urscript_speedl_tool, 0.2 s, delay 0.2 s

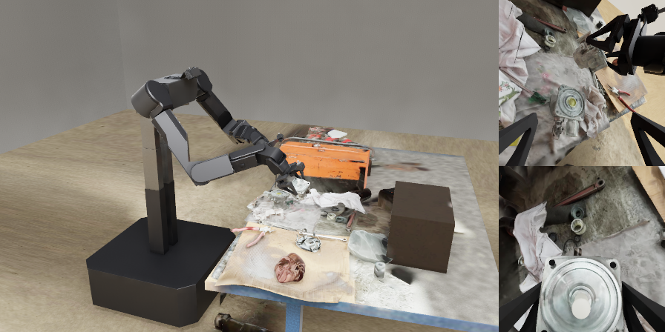R 207 708 1688, 64 77 0, -50 42 -76, 75. L 112 668 1866, 42 46 -78, -52 -58 -62, 99. Camera 855, 0 34 94, 100 0 0

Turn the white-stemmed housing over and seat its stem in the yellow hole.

speedl(in_tool([0.006, -0.020, -0.065, 0.61, -0.17, 0.31]), a=5) # right
rq_move(167) # right
speedl(in_tool([0.012, 0.023, 0.057, -0.32, 0.17, -0.60]), a=5) # left
rq_move(0) # left
